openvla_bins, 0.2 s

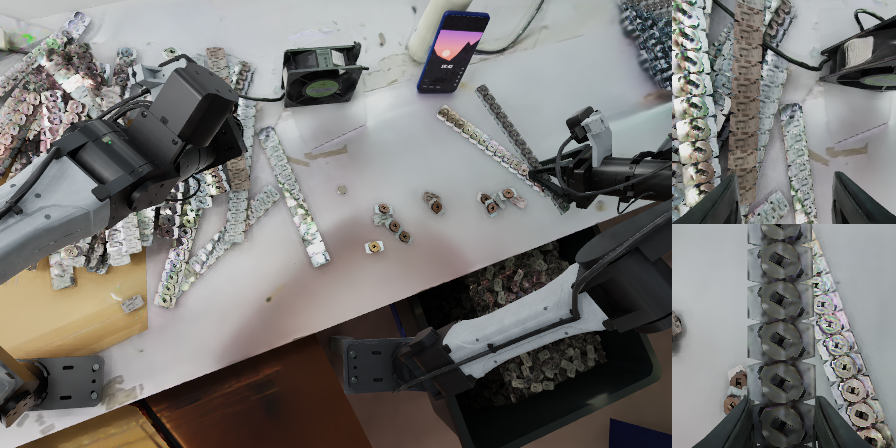R 339 -88 765, -65 -17 74, 70 -51 50, 30. L -158 -125 637, 12 -34 93, 92 -31 -23, 46. Camera 756, 16 -20 -97

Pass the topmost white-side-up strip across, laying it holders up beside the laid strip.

144 119 142 137 144 120 0 123 122 134 125 110 129 120
